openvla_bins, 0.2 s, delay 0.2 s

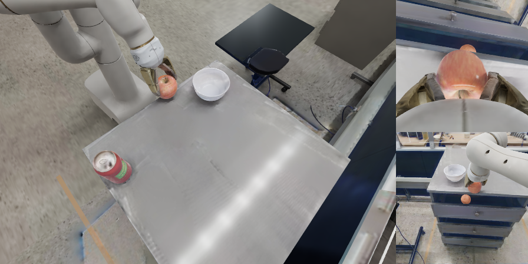R -113 -162 640, 32 64 70, 60 -71 38, 77. Camera 545, 1 -46 -89

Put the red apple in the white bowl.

128 127 127 128 128 128 54
